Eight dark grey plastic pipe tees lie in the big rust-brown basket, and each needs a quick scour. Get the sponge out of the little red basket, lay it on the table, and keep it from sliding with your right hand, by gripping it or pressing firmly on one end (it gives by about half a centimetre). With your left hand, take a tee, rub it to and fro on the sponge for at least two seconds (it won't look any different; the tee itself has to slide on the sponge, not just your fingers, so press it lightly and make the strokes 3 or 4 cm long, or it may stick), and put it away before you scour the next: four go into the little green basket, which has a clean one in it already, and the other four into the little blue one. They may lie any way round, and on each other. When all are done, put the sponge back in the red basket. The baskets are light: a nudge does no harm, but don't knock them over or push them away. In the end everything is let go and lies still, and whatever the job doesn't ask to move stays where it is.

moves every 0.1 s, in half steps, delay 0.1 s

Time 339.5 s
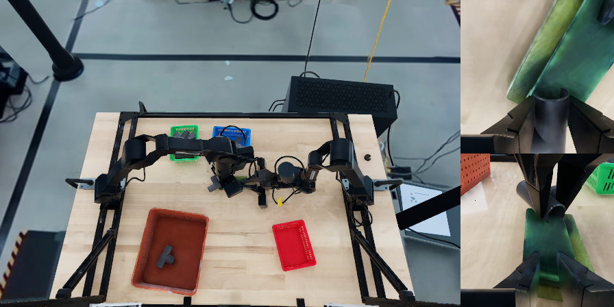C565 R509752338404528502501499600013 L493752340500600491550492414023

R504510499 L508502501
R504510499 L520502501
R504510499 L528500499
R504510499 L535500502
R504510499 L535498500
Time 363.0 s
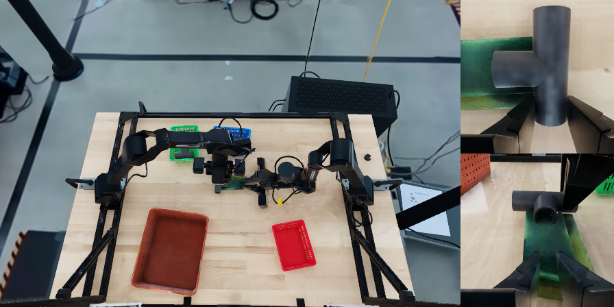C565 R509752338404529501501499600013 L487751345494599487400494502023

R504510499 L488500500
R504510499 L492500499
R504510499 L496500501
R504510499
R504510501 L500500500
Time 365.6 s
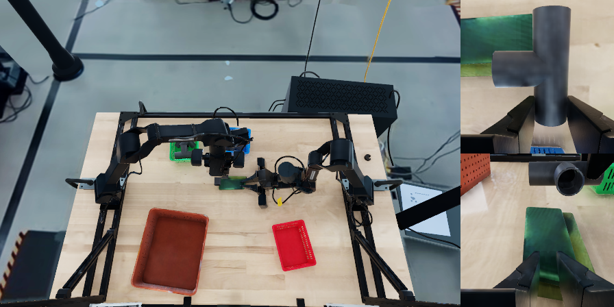C565 R509752338404529501501499600013 L488741351501600491400501503023

R504510499 L537434587518504473490
R504510501 L540442591518504473490
R504510499 L543460596518504473490
R504510499 L546476602518502473490
R504510499 L542500590514502477490
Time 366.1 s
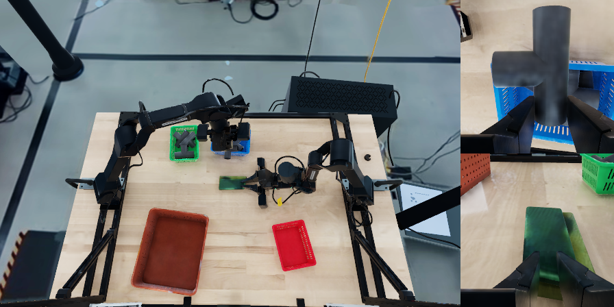C565 R509752338404529501501499600013 L498728374523597504403523508023

R504510499 L535516577511502480490
R504510501 L525540551508502486490
R504510499 L515556530505502493490
R504510499 L506560511
R504510499 L503554504
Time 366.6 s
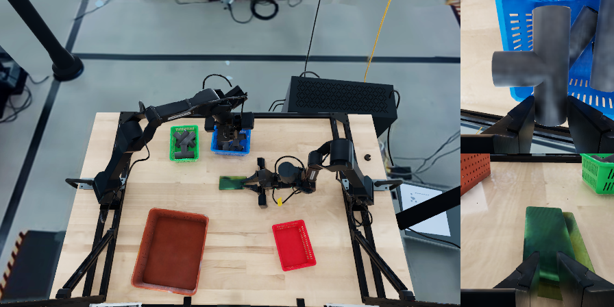C565 R509752338404529501501499600013 L504737388535593511407534511023

R504510499 L502538502
R504510499 L502526500
R504510499 L500512500500500498514
R504512499 L502506498500500500514
R504510499 L502500500500500500512
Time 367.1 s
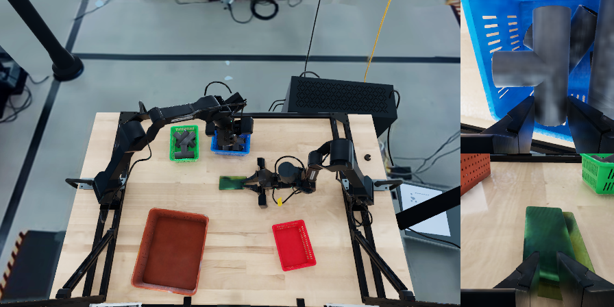C565 R509752338404529501501499600013 L504745388535593511407534511028

R504510499
R504510499
R504510499
R504510499
R504510499
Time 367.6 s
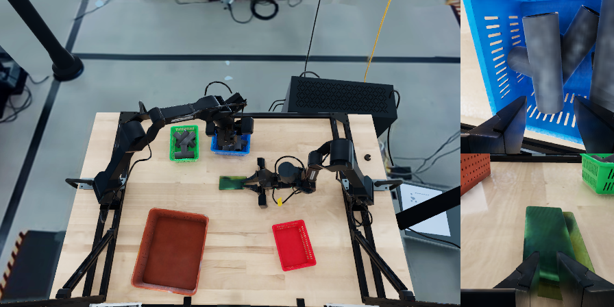C565 R509752338404529501501499600013 L505745388535593511407534511035

R504510499
R504510499
R504510499
R506494501499500494500 L498480500498498500500
R506480501501500492500 L496460499
R500478502501500484506 L490452502492486499500
R494478503500500476506 L484450503484476499500
R488486502499500460515 L474458504474460500500
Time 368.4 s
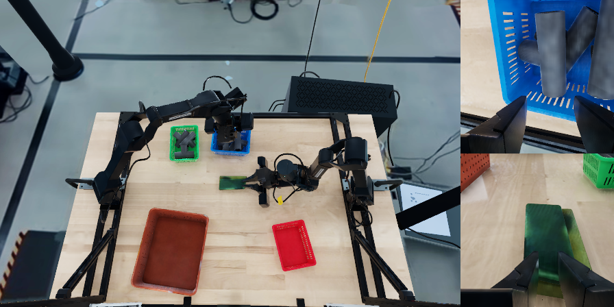C565 R510750338408538501501500600016 L504737388535593509406534504035

R486490502499500449512 L468464505470450501500
R486496502500500441519 L465472506466444502506
R485496505500500439513 L466474506464444500506
R483498505500500439519 L464474504464444500506
R485498505502500439513 L465474506464444500500
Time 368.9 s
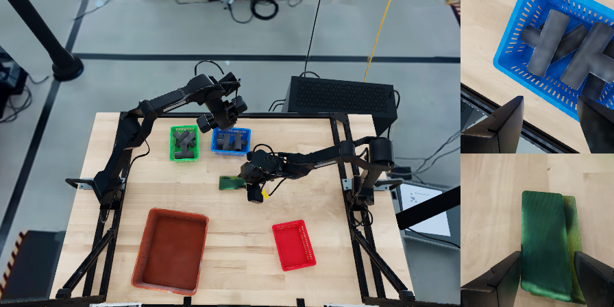C565 R506748339435576501501500600043 L496729390532595499415528455040

R484498503502500439520 L466474506464444500500
R487500504500500439513 L466472506464444500500
R489506504499500449515 L472478505470454501500
R490512504501500457508 L476482504476462502500
R492522501502500473507 L488490502488480500500
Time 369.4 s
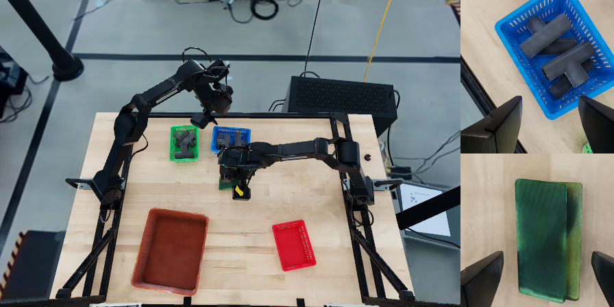C565 R503749339478598501500499600069 L489722391534593487445508417042

R494526501501500484500 L496498501496494501500
R498530502499500494500
R498526502
R500516500500500500492
R500504500500500500492
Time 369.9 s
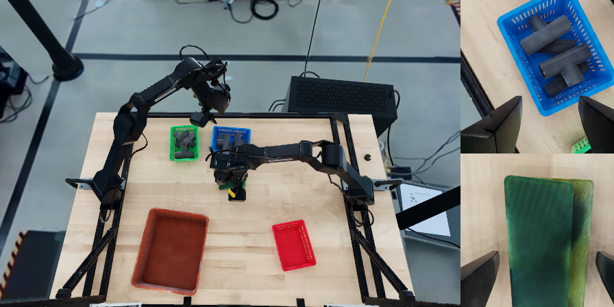C565 R502755340488599501500499600073 L488721392534593486450505413042

R500500498500500500485
R500500500500500500485
R500500500500500500485
R500500500500500500485
R500502500500500500485
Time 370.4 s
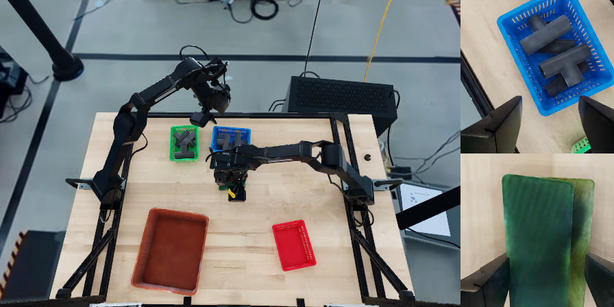C565 R502755340488599501500499600049 L488721392534593486450505413042

R500500500500500500485
R500500500500500500492
R500500500500500500492
R500500500500500500492
hold
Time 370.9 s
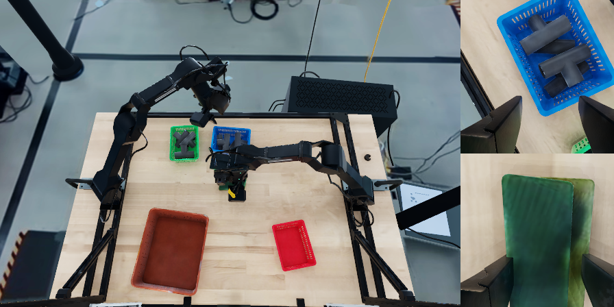C565 R502755340488599501500499600047 L488721392534593486450505413042

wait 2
R504484497500496500490
R507468493500492500490
R521454478502478500490
R532450464502466500490
R548452447502448500490
R556456436500438500490
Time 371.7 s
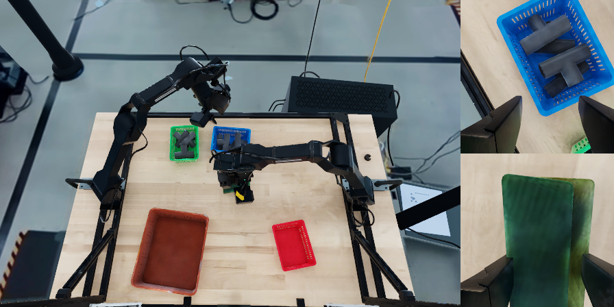C565 R507746334488599500482498598047 L488721392534593486450505413042

R561460431500432500490
R561458431502432500490
R565462428502432500490
R566466426502432502490
R568478422500432502490
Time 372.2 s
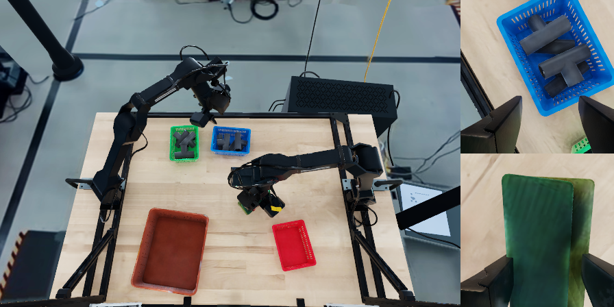C565 R523735317491599493431499572047 L488721392534593486450505413042

R571486419500432500490
R573492419500432500490
R575496416502432502490
R575500416502432502490
R573500417500434500490
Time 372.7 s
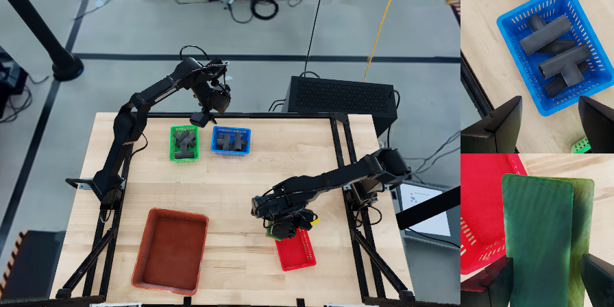C565 R541732297496599489402498521047 L488721392534593486450505413042

R561508431500444500490
R549516445500456500490
R529532467500474500490
R513544484500486500490
R503556493
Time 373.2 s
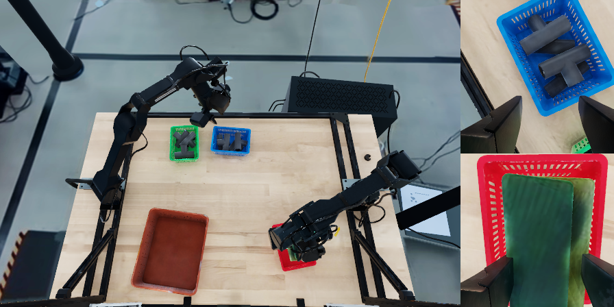C565 R553736283501599488401499483047 L488721392534593486450505413042

R499560496
R498558498
R498554500
R498540500
R498528500
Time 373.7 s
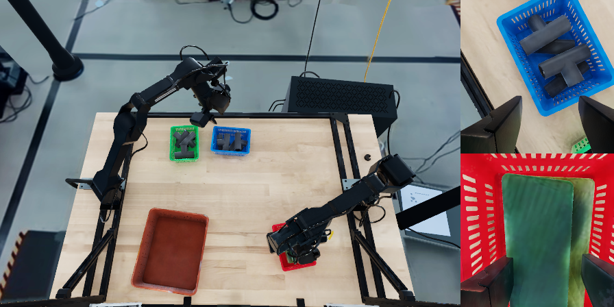C565 R553750282501599488402499481047 L488721392534593486450505413042

R500514500500500502516
R500508500500500500516
R498502500500500500512
hold
hold
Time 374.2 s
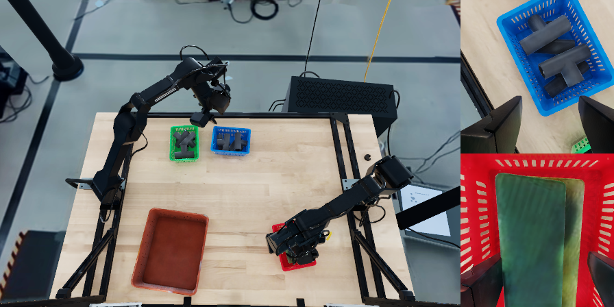C565 R553753283501599488402499481061 L488721392534593486450505413042

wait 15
R502484502
R504466501
R498442502500500500506
R501428506500500500506
R500414512500500502505
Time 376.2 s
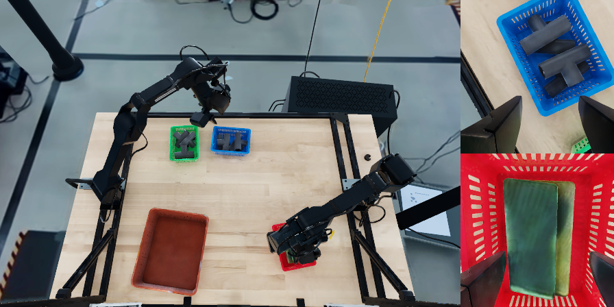C565 R553745283501599488402499481065 L488721392534593486450505413042

R501410516
R499418516
R499430516
R497464509
R498488502
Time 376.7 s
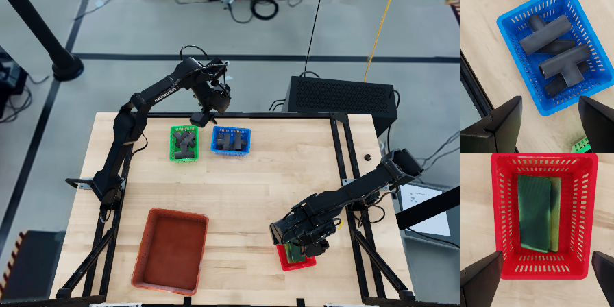C565 R553726286501599488402498481068 L488721392534593486450505413042

hold
hold
hold
hold
hold
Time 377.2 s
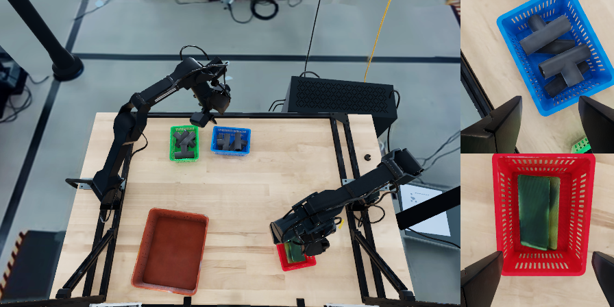C565 R553725286501599488402498481068 L488721392534593486450505413042

hold
hold
hold
hold
hold
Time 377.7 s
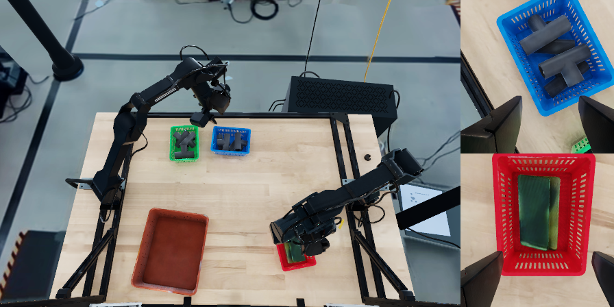C565 R553725286501599488402498481068 L488721392534593486450505413042

hold
hold
hold
hold
hold
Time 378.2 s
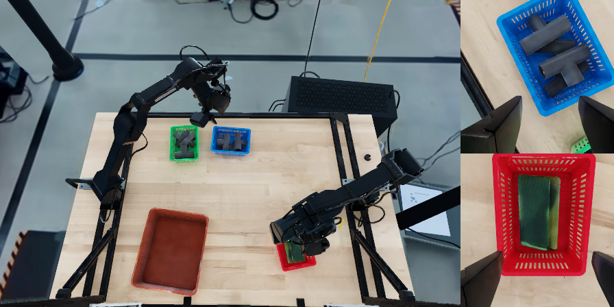C565 R553725286501599488402498481068 L488721392534593486450505413042

done
